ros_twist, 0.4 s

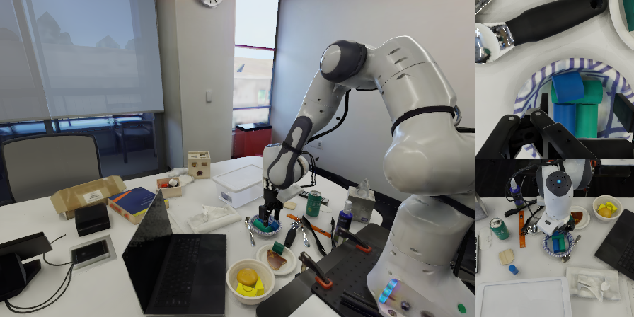R 491 -80 60, -9 0 -100, -11 99 1, 70. Camera -69 565 673, 73 -58 -36, -61 -79 3

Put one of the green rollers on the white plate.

twist: {linear: {x: -0.002, y: 0.000, z: -0.028}, angular: {x: 0.00, y: 0.00, z: 0.01}}
gripper: {position: 0.071}
